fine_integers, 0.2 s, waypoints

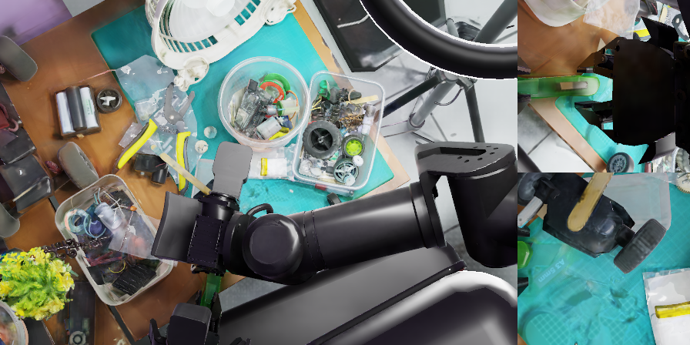R 298 49 13, 1 -1 -100, -67 -74 0, 33. L 233 111 23, 53 -48 -71, -67 -74 0, 17. Camera 168 58 1246, 16 -9 -98, -51 -86 0
29827,4852,1308,29243,-11314,195,3275,23294,11134,2317,24932,-9588,10347,1676

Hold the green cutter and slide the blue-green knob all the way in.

29576,5239,1394,29331,-11207,89,3329,23296,11137,2315,24931,-9586,10343,1777
